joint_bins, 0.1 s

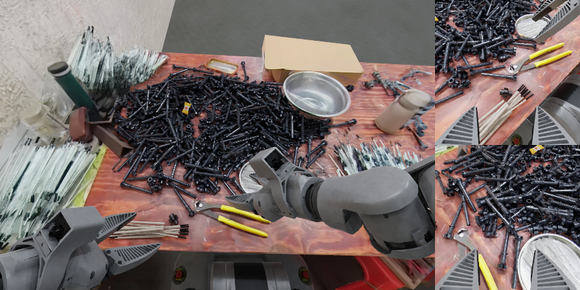R joints -40 -31 -48 -104 79 -73 -28, 571 30 75, 42 40 -82, 69 -73 0, 82. L joints 110 78 -22 -126 -61 55 -22, 458 257 104, 43 -40 -81, -69 -73 0, 82. Camera 355 89 589, 57 1 -82, 0 -100 -1

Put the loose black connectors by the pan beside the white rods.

121 137 134 132 140 128 100 121 128 128 128 128 128 128 128 175
